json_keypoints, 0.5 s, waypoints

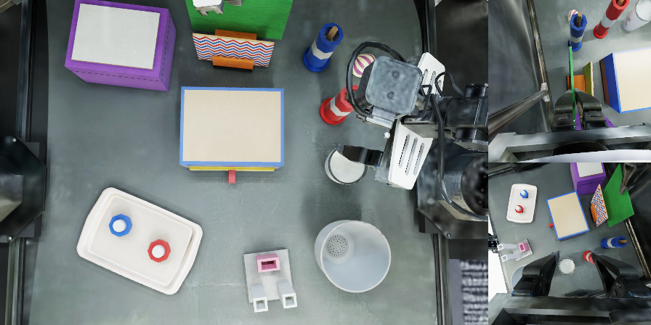R 89 -160 244, 16 50 -85, 95 -30 1, 62. L 323 -7 154, -5 -41 -91, -99 11 1, 5. Camera -5 -1 700, 8 -3 -100, 0 -100 3
{"right": {"points": [69.7, -220.6, 345.5, 50.0, -147.9, 243.4, 128.5, -172.5, 244.0]}, "left": {"points": [329.5, 43.0, 262.6, 310.8, -5.4, 153.7, 335.4, -8.1, 153.4]}}

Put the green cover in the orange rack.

{"right": {"points": [69.6, -220.6, 345.5, 50.0, -147.9, 243.4, 128.5, -172.6, 243.9]}, "left": {"points": [329.3, 42.6, 245.8, 312.4, -5.6, 136.7, 332.3, -7.8, 136.4]}}
